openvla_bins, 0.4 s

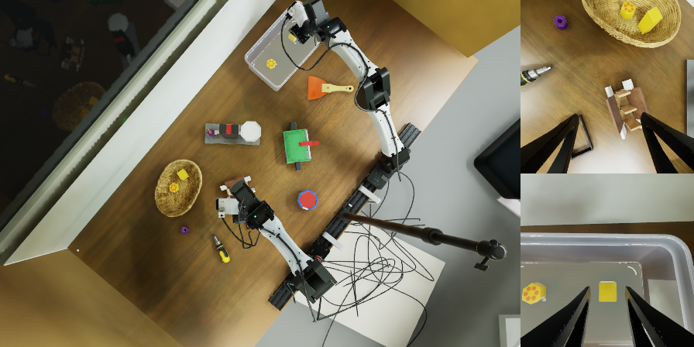R 134 -559 1365, -44 -35 83, 67 -75 3, 42. L -93 108 1294, -47 -2 88, -3 -100 -4, 75. Camera 1424, 0 -6 -100

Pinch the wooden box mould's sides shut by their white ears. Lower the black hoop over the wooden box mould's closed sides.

118 147 109 137 118 118 119 143 151 139 134 141 97 210
